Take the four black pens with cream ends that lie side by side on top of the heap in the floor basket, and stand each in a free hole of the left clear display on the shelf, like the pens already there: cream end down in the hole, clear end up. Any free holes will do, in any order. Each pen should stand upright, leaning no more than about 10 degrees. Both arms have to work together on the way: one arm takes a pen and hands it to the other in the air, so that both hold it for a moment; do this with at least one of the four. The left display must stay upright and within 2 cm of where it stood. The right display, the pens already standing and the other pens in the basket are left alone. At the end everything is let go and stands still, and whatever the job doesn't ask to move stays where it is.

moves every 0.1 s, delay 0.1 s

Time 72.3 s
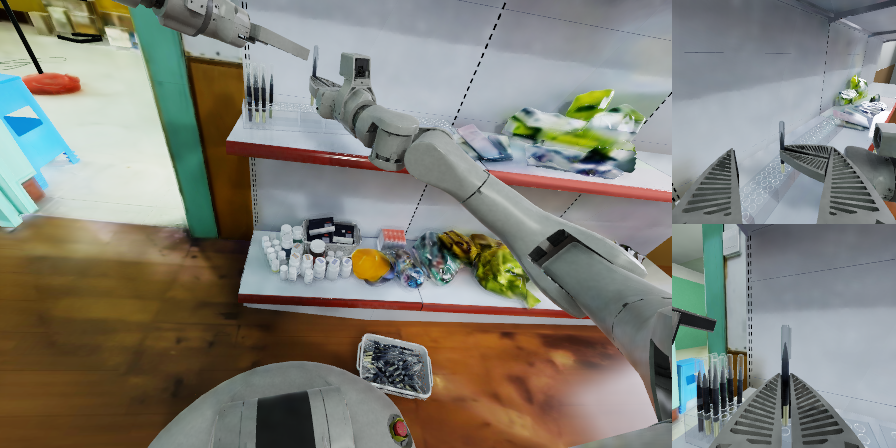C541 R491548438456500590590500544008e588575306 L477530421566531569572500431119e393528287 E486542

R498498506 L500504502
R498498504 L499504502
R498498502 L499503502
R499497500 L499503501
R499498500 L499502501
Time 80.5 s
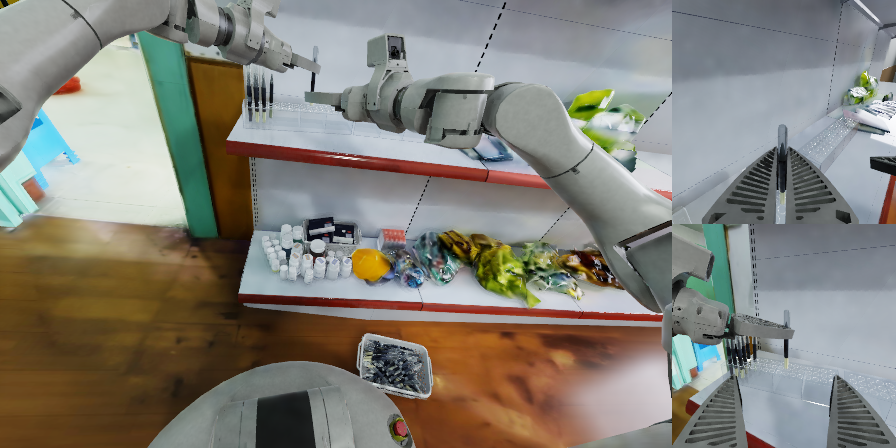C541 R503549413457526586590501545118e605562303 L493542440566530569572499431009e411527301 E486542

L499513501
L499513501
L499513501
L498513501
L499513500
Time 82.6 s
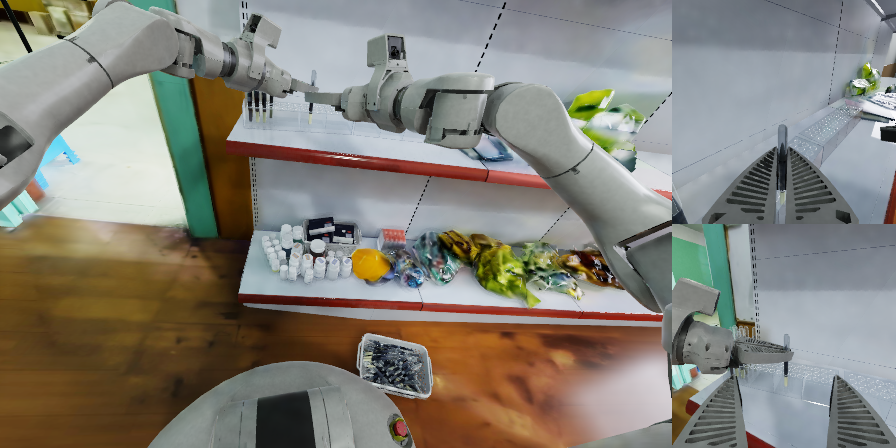C541 R503549413457526586590501545118e605562303 L493555440566530569572500431009e410534300 E486542

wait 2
L500500500499500500518
L500500500499500500518
L500499499499500500516
L500498498
L490489488499500501500
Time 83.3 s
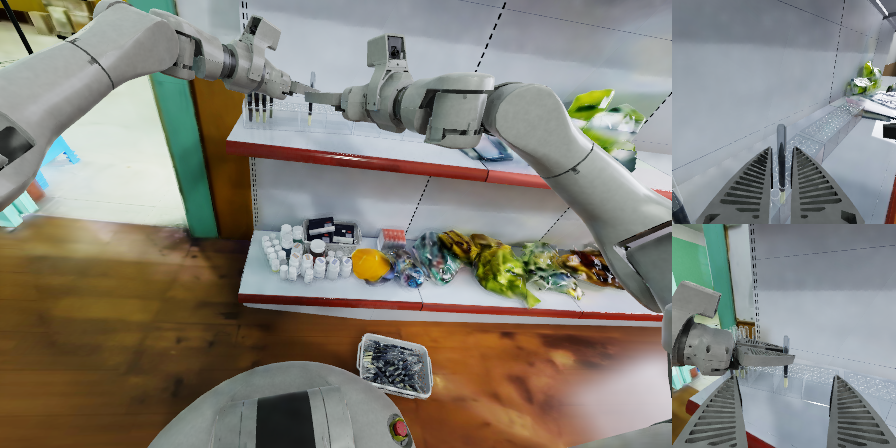C541 R503549413457526586590501545118e605562303 L492556440565531569573499431026e409533299 E486542

L480480479498500502500
L473476476498500503510
L473475475498500503510
L474472475498500502540
L474473474497500502538
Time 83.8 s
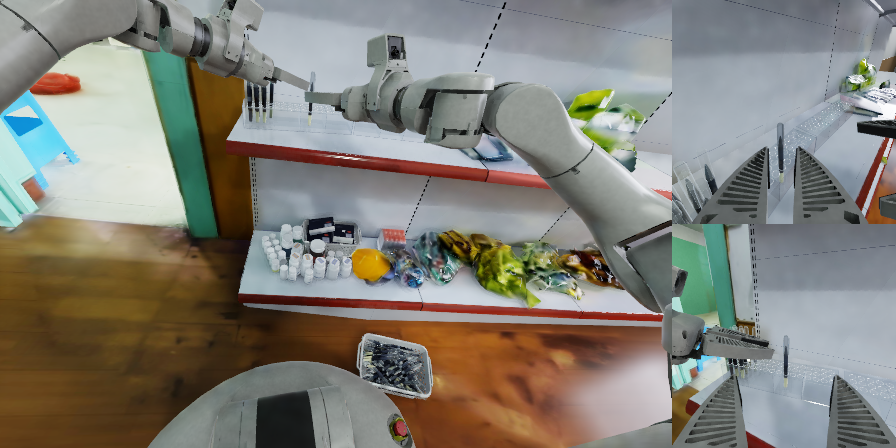C541 R503549413457526586590501545118e605562303 L483548430565536567572499431042e401531294 E486542

L473473474498500503540
L474472474498500503540
L484481485499500502540
L494488495500500501523
L500494498500500500509
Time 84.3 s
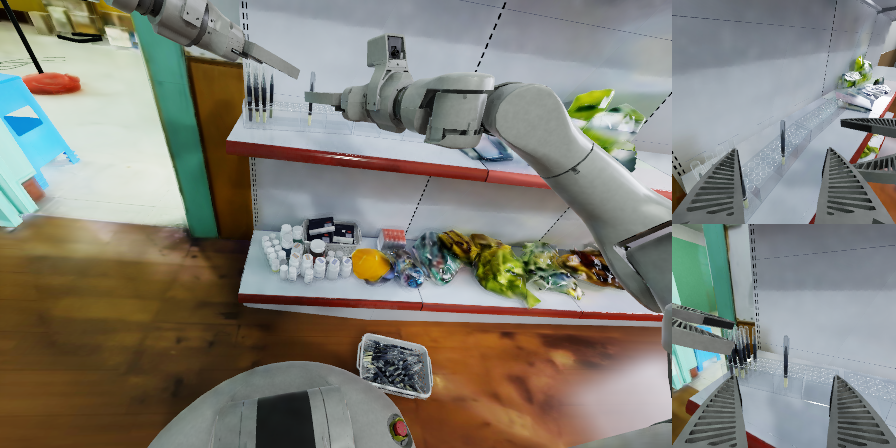C541 R503549413457526586590501545118e605562303 L473540420563541566572500431114e394525288 E486542

L500496499e500503501
L500496499
L502501498
L500503499
L500502499
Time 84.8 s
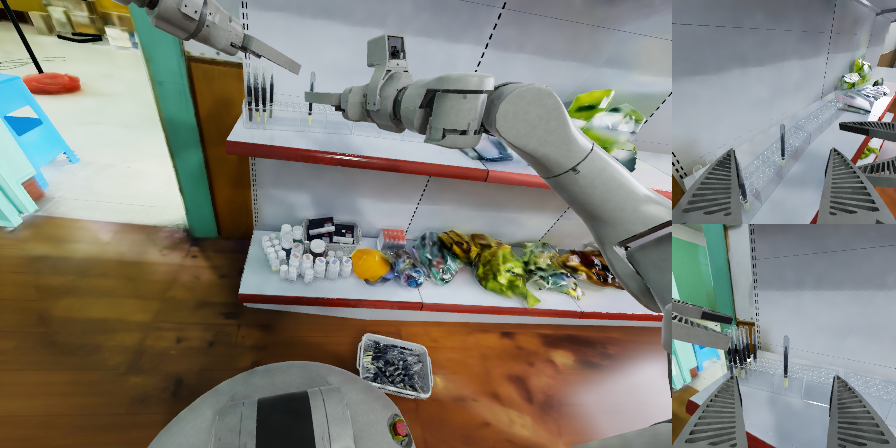C541 R503549413457526586590501545118e605562303 L473537420563541566572500431119e394525288 E486542

hold
hold
hold
hold
hold
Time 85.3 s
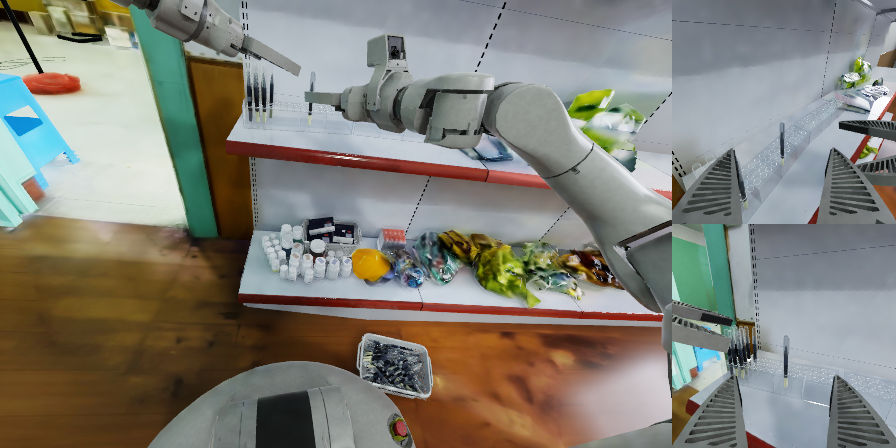C541 R503549413457526586590501545118e605562302 L473538420563541566572499431119e394525288 E486542

R502501485
R504503470
R506504466
R508513468500501501500
R509519469499502503500
R509525471498502503500
